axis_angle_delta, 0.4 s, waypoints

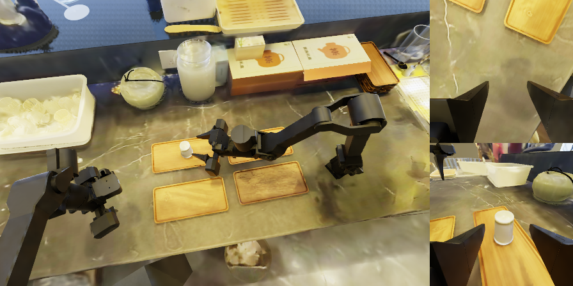R 304 9 87, 64 70 -31, 74 -67 0, 64. L 263 320 106, 0 -14 -99, -100 -3 0, 56. Camera 23 105 732, 37 -21 -91, -51 -86 0

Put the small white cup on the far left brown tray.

right position: 6.1 -13.9 5.0; rotation: -0.03 0.04 -1.00 14.5; gripper: 6.3
left position: 0.0 0.0 0.0; gripper: 5.6
